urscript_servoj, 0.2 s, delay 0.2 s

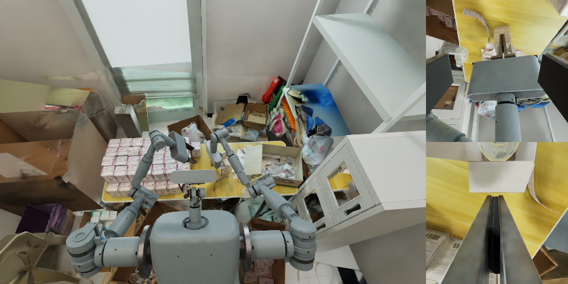R joints 0 98 64 -69 13 111 98, 550 -91 142, 0 0 -100, -93 -36 0, 0. L joints -14 104 -61 -88 -45 113 -161, 507 29 342, 10 -52 -85, 98 18 1, 82. Camera -117 -45 1415, 55 -3 -83, -5 -100 1
servoj([0.0067, 1.7083, 1.1212, -1.1956, 0.2334, 1.9439, 1.7048]) # right
rq_move(255) # right
servoj([-0.2482, 1.8178, -1.0696, -1.5366, -0.7797, 1.9674, -2.8151]) # left
rq_move(16) # left

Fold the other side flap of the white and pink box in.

servoj([0.0154, 1.6689, 1.0888, -1.1970, 0.2810, 1.9366, 1.7213]) # right
